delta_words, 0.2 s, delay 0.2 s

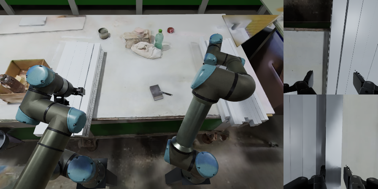R 561 961 811, 29 96 1, -96 29 -3, 32. L -331 717 430, -2 94 34, -100 0 -4, 70. Camera 1059, 2 86 52, 100 -2 0

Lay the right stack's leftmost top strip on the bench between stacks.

R left 1 down 9 tipright 11 close 1 L right 0 tipaway 0 close 1
